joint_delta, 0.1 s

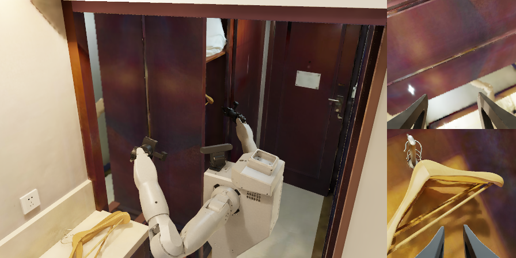R joints 0 -53 -58 92 -74 -36 -6, 443 -868 274, 89 -41 20, -29 -84 -45, 20. L joints 5 101 36 -117 32 -40 38, 389 198 421, 32 -92 -24, 23 32 -92, 54. Torso joints -310. Base. Head -43 18. Camera -533 1448 1196, 43 -81 -40, -88 -47 0

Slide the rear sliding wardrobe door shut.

R560483461494542486542492 L500500500500500500500501 B500500500
